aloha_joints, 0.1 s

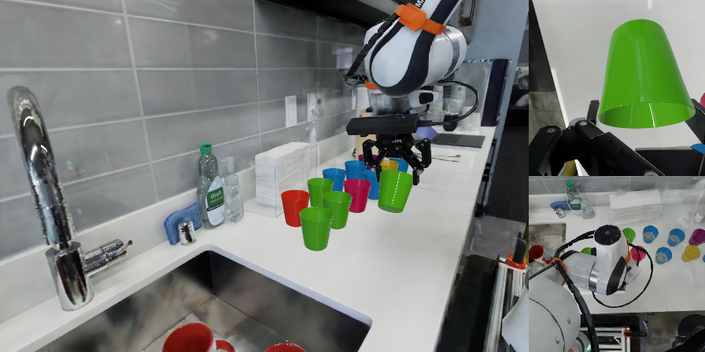R joints -28 -13 -4 -159 -19 142 74, 299 -218 134, -13 -14 -98, 99 -3 -13, 78. Camera 103 470 375, 63 -71 -31, -75 -66 -4
[-0.493, -0.227, -0.063, -2.772, -0.333, 2.478, 1.294, 0.89]

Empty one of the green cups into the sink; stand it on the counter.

[-0.639, -0.062, -0.039, -2.669, -0.813, 2.612, 1.675, 0.42]
